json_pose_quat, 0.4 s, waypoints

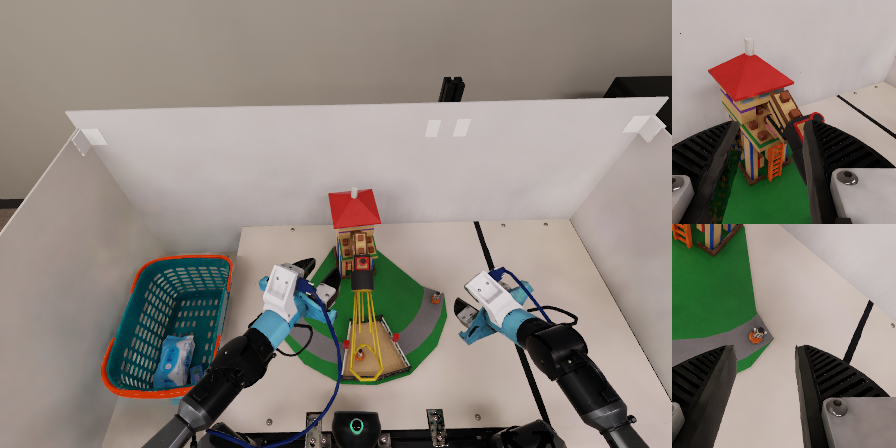R 266 -220 210, 71 15 -69, 51 -79 35, 40. L 294 101 289, 82 -52 -21, -52 -85 9, 41. Camera -80 70 905, 63 0 -78, -2 -100 -1
{"right": {"position": [0.266, -0.220, 0.210], "rotation": [0.058, 0.862, 0.321, 0.388], "gripper": 0.040}, "left": {"position": [0.294, 0.101, 0.289], "rotation": [0.202, 0.756, -0.185, 0.594], "gripper": 0.041}}

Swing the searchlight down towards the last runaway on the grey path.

{"right": {"position": [0.256, -0.259, 0.192], "rotation": [0.020, 0.933, 0.238, 0.268]}, "left": {"position": [0.331, 0.073, 0.319], "rotation": [0.175, 0.652, -0.332, 0.659], "gripper": 0.040}}
